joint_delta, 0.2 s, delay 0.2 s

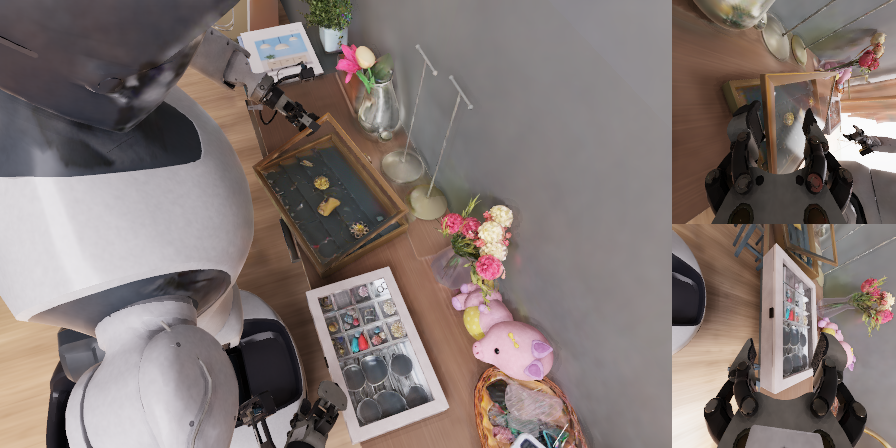R joints -56 -1 -18 -115 -111 35 -14, 158 -213 106, 49 75 -44, 67 0 75, 81. L joints 85 -15 -41 -72 -25 -49 -10, 340 429 106, 65 -61 -45, -8 -64 77, 54. Camera 140 -361 978, 16 48 -86, 95 -31 0

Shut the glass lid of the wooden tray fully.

R506601508431527448473529 L426402491651355518260501
